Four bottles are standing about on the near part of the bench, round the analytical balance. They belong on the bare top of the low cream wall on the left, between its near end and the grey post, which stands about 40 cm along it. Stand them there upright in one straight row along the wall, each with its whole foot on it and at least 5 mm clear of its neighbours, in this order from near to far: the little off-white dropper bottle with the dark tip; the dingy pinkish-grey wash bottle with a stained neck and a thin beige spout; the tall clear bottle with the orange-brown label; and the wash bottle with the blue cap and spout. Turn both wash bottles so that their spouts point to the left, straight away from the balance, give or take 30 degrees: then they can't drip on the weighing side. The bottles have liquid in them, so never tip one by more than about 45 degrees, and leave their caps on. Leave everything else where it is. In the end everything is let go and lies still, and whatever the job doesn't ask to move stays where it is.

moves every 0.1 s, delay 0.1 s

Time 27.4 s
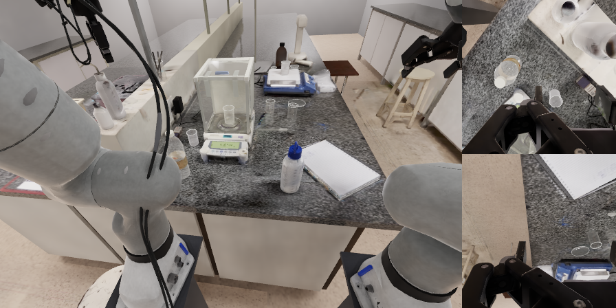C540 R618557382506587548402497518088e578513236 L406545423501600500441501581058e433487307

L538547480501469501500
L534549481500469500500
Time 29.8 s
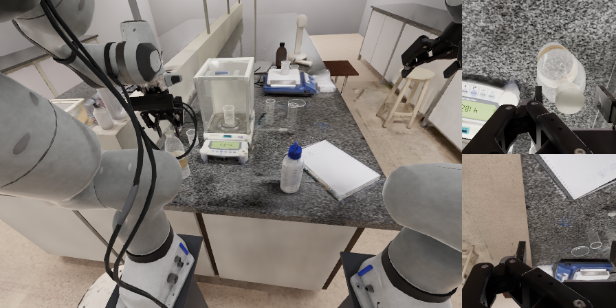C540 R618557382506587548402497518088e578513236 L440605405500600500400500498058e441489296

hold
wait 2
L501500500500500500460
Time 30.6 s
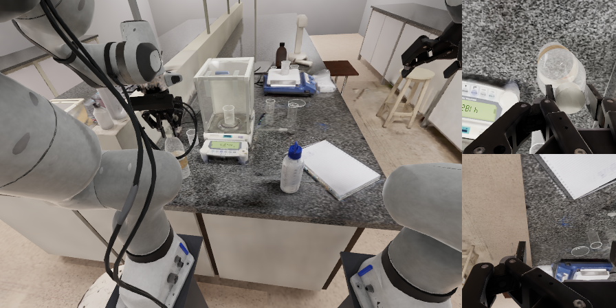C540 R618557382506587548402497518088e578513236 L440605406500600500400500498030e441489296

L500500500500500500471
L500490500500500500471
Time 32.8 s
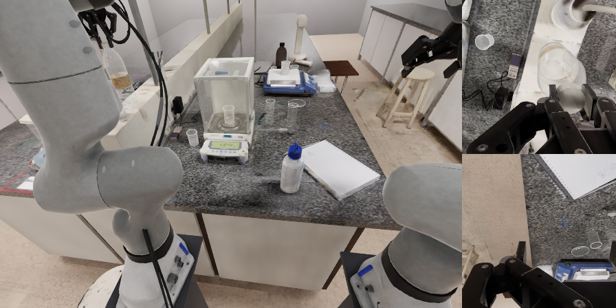C540 R618557382506587548402497518088e578513236 L389541455500600500401500489030e433491346

L500512500
L500504500
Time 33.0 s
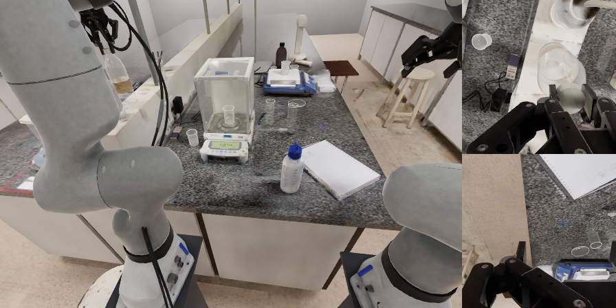C540 R618557382506587548402497518088e578513236 L388545456500600500401500489030e433491345

L500501500
L500501500
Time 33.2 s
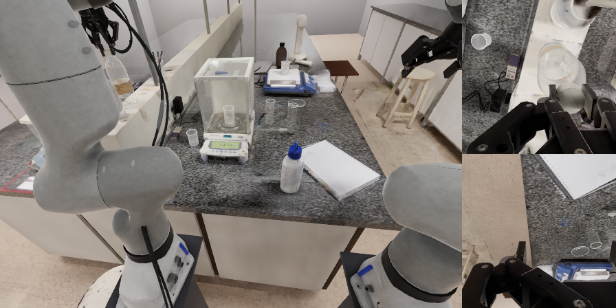C540 R618557382506587548402497518088e578513236 L388546456500600500401500489030e433491345

L500502500
hold
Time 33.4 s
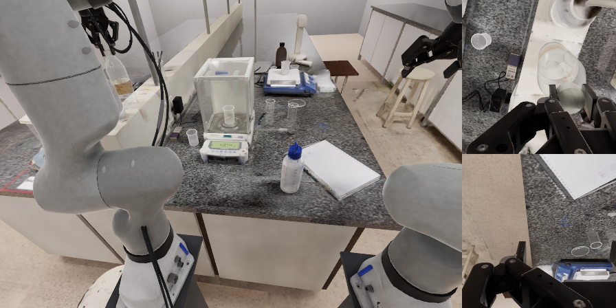C540 R618557382506587548402497518088e578513236 L388546456500600500401500489030e433491345

hold
hold
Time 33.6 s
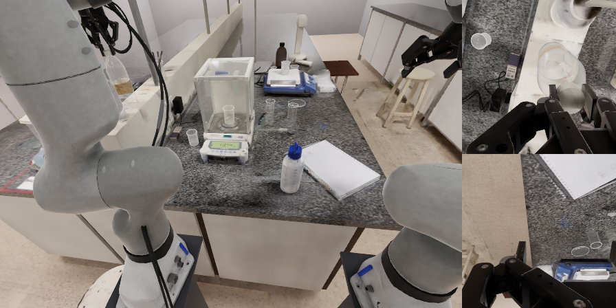C540 R618557382506587548402497518088e578513236 L388546455500600500401500489030e433491344

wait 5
L501502500499500500537
L501502500499500500537
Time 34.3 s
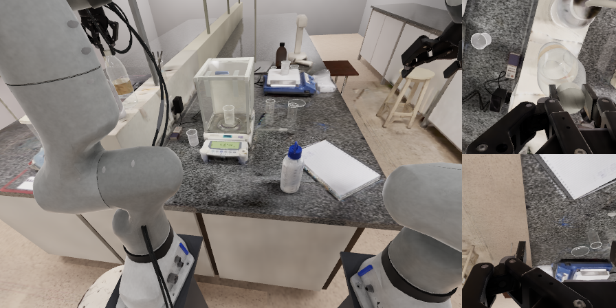C540 R618557382506587548402497518088e578513236 L388546455500600501401500490030e433491344

L500501500499499500537
L499498501500499500529
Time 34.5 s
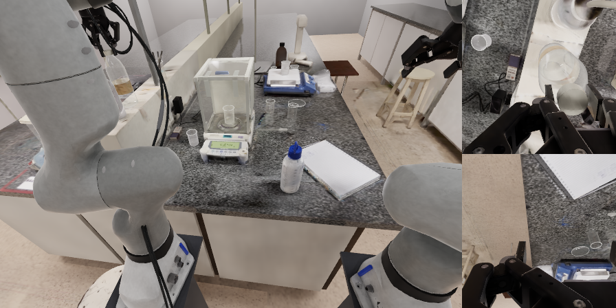C540 R618557382506587548402497518088e578513236 L388547455500600500401500489042e433491345

L499486500500500500520
L500477499500500499512
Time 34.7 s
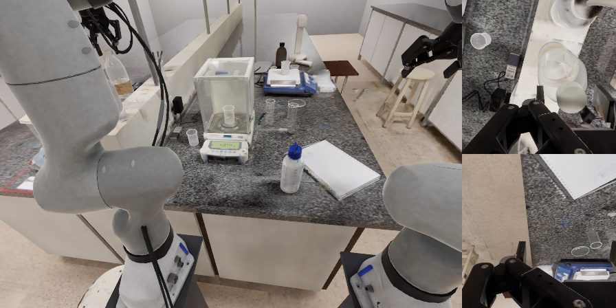C540 R618557382506587548402497518088e578513236 L388546456499600500401499489059e433491345

L506471497
L513474495499501499500
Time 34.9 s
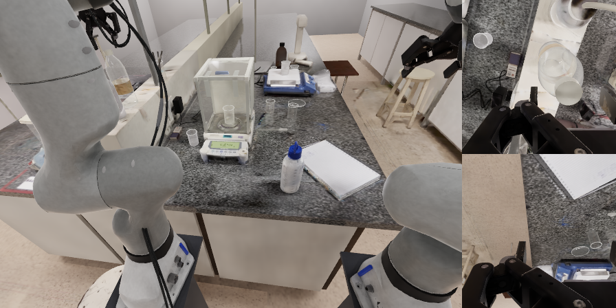C540 R618557382506587548402497518088e578513236 L389540455500600500401500489067e433491345

L530484487499502500500
L543490481499502500500
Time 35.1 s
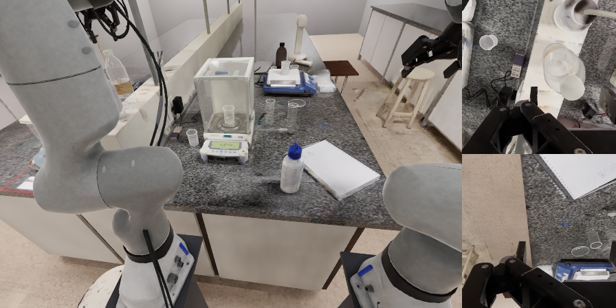C540 R618557382506587548402497518088e578513236 L392535454500600500400500491067e433490344

L555500472499502501500
L557507471499503501500
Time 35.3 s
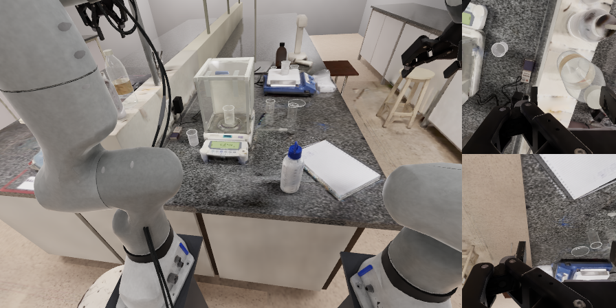C540 R618557382506587548402497518088e578513236 L403533449501600499400500493067e436489337

L558517472499504500500
L556520474499503500500
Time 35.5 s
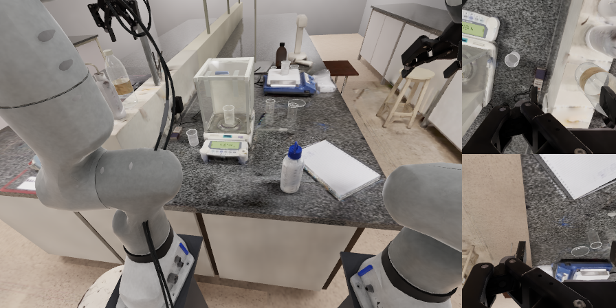C540 R618557382506587548402497518088e578513236 L416535443500600497400500496067e438487329

L555524474499503500500
L556526474499504500500
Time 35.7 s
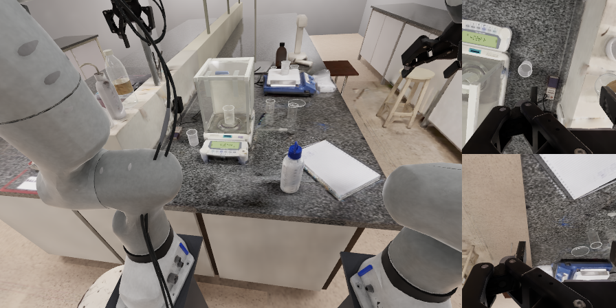C540 R618557382506587548402497518088e578513236 L431541436500600496400500500067e439486320

L555527474498505500500
L555525475498505500500
